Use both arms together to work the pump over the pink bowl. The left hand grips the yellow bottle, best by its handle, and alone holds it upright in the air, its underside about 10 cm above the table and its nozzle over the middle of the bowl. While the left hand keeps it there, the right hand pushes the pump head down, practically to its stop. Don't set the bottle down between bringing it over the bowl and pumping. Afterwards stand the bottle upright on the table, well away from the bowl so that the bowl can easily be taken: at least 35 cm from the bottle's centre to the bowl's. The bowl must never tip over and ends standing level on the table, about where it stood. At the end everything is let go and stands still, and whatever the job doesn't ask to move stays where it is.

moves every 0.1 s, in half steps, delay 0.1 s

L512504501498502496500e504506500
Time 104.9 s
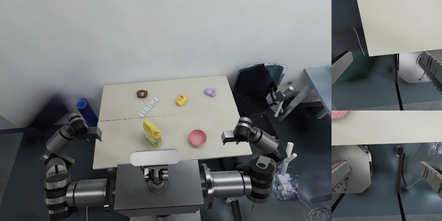C558 R599796372502600502600498505078e644752340 L381795380504600501600496499078e341751338

R504498504 L546516496497510482500e514518499
R504498504 L592530495494516464500e524538491
L633538493491520447500e539554488
L663532492493520434500e551568481
L680518495496514422500e560578469
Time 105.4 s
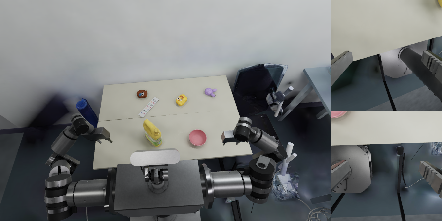C558 R599796372502600502600498505078e644752340 L402802380534594495593465490078e348761335

L684502503500506414500e568580459
L673484519503494410500e577580448
L648474536504480412500e581574440
L614472550506466420500e582566432
L575482560504456430500e582556430
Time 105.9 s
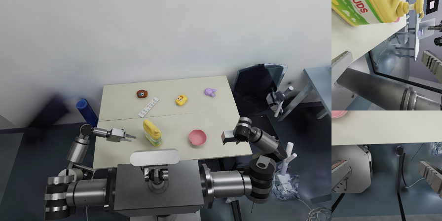C558 R599796372502600502600498505078e644752340 L445801386591542503542410490078e366780322

L541500564501452442500e577544434
L515516559498452456500e569532439
L500528546496456468500e557522447
L492528532495466478500e542514460
L495518518495480488500e525506477
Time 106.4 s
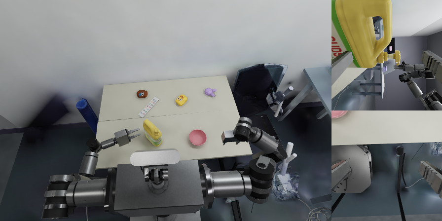C558 R599796372502600502600498505078e644752340 L451806401590503543504400499078e383790307

L502502506498494496500e510502493
L504494500
L504492498
L504492498
L504492500
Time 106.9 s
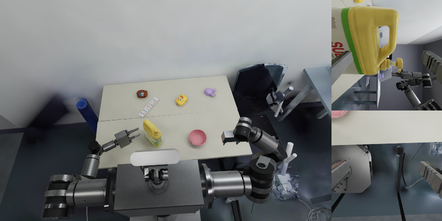C558 R599796372502600502600498505078e644752340 L450808403587501549500400502078e386791304

L502494500
hold
hold
hold
hold
R496490500500502504460 L510498505500500500460
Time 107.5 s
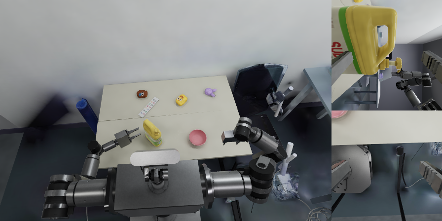C558 R599796372502600502600498505078e644751340 L450807402587501549500400501078e386791304

R494478502500504506460 L522494509500500500460
R492472502502504508460e518468505 L525492511502500500472
R492472502502502508460e522464501 L523492511502500500488
R498482502500502506473 L516494509500500500495e488498507
R496482502500504506495 L518496509e484498509
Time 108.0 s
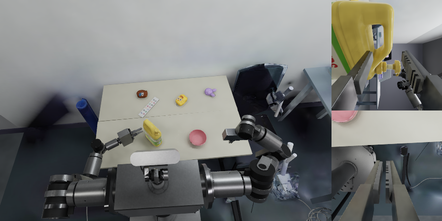C558 R598791373497600502600503502005e647747340 L455806404587500548500400500032e389790306

R492476502500504506500 L519496511
R492472502500504508500 L523494513
R494472502502504508500e512480501 L523496513
R496482502e510482499 L516496509
R496484502500502506500 L516498507e488498509
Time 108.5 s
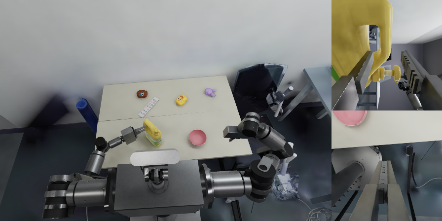C558 R596785373490599503599510499000e648744341 L461804408588500548500400500031e388789309

R494480502500502506500 L518500509e485496513
R494478502500502506500 L515500511
R494482502500502506500 L515498511
R496484502502502506500 L516498509
R496486502 L514500507
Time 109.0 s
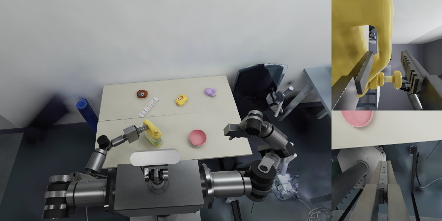C558 R594780373485599503599515497000e649742341 L465804410587500548500400501031e388788313

R498488502500502502500 L510500505e488498509
R496490502500502504500 L510498506e485496511
R496490500 L508500506
R498490500500502502500 L508500504
R498490502 L508500504
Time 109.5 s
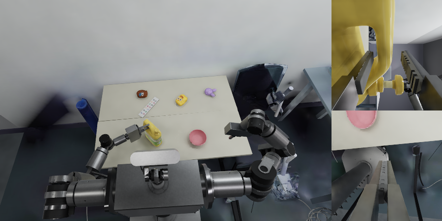C558 R594777374482598503598518496000e649741342 L468805411588501548500400501031e387788315

R498492500500502504500 L508498504
R498492500 L508498504e490496509
R498494500 L506500504e486496509
R498494500 L504500504
R498494502500502502500 L504500502
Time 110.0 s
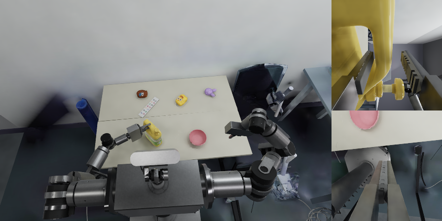C558 R593775374480598504598520495000e649740342 L470804412588500548500400501031e387787317

R498494502 L504500502
R498496500 L504500502
R498496500500500502500 L504498502
R500496500 L504500502e490496507
R500494500 L506500502e488496509
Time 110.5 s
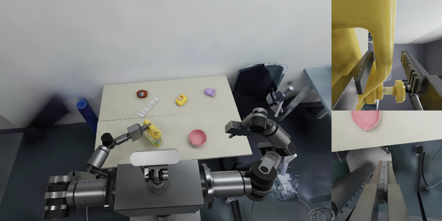C558 R593774374479598504598521494000e649739342 L471804413588500548500400500031e387786318

R498494500500500502500 L504500504
R498496502 L504500502
R498496502 L504500502
R498494500500502502500 L504498502
R500496500 L504498502
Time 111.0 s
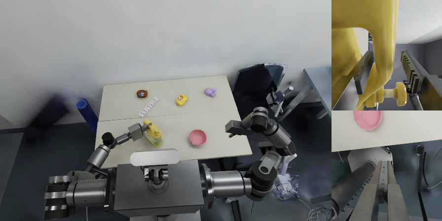C558 R592772374478597504597522494000e649739342 L472805413588501548500400501031e386786319

hold
hold
hold
hold
L500500500500500500469
L500500500500500500469
